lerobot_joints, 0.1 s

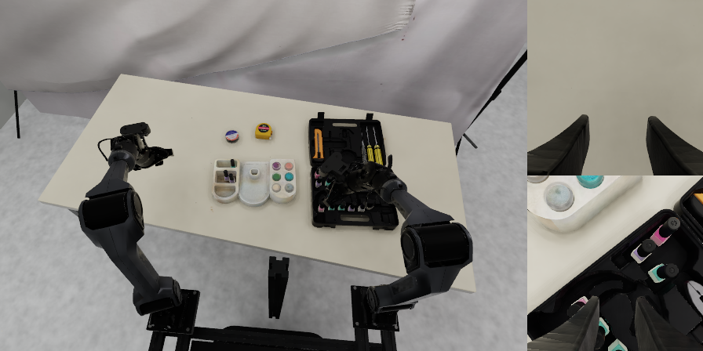R joints 11 92 -49 28 34 -62, 332 -184 108, 34 30 -89, 72 -69 5, 25. L joints 19 105 -72 -1 40 1, 414 386 136, 36 9 -93, 24 -97 0, 39. Camera -132 15 962, 51 1 -86, 0 -100 -2
{"right_j1.pos": 10.6, "right_j2.pos": 92.0, "right_j3.pos": -49.3, "right_j4.pos": 28.0, "right_j5.pos": 34.0, "right_j6.pos": -62.0, "right_grip.pos": 25, "left_j1.pos": 19.4, "left_j2.pos": 104.6, "left_j3.pos": -72.3, "left_j4.pos": -0.8, "left_j5.pos": 39.6, "left_j6.pos": 1.4, "left_grip.pos": 39}

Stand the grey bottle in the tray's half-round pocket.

{"right_j1.pos": 1.4, "right_j2.pos": 89.6, "right_j3.pos": -45.6, "right_j4.pos": 30.9, "right_j5.pos": 37.1, "right_j6.pos": -73.5, "right_grip.pos": 25, "left_j1.pos": 19.4, "left_j2.pos": 104.6, "left_j3.pos": -72.3, "left_j4.pos": -0.8, "left_j5.pos": 39.6, "left_j6.pos": 1.4, "left_grip.pos": 40}
